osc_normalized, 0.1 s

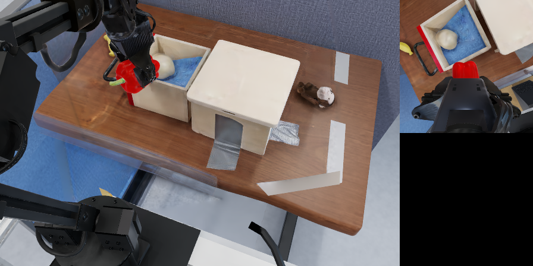R 229 76 146, 25 5 -97, -40 -91 -15, 42. Camera -81 -176 520, 53 25 -81, 43 -90 0

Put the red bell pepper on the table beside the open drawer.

[-0.025, 0.087, -0.010, 0.003, -0.007, -0.004, 1.00]
